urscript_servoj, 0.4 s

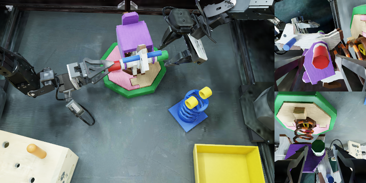R joints -38 -9 42 57 40 -93, 128 -112 140, -15 68 -72, -96 -26 -5, 51. L joints 7 22 58 -8 -81 111, 91 40 134, 26 -97 2, 31 6 -95, 52. Camera -261 -11 699, 44 -4 -90, 1 -100 5
servoj([-0.6688, -0.1571, 0.7246, 0.9916, 0.6998, -1.6245]) # right
rq_move(35) # right
servoj([0.1235, 0.3769, 1.0189, -0.1435, -1.4215, 1.9300]) # left
rq_move(33) # left

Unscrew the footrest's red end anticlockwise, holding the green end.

servoj([-0.6711, -0.1434, 0.7188, 0.9985, 0.7037, -1.6403]) # right
rq_move(41) # right
servoj([0.1116, 0.3902, 1.0105, -0.1653, -1.4238, 1.9247]) # left
rq_move(29) # left
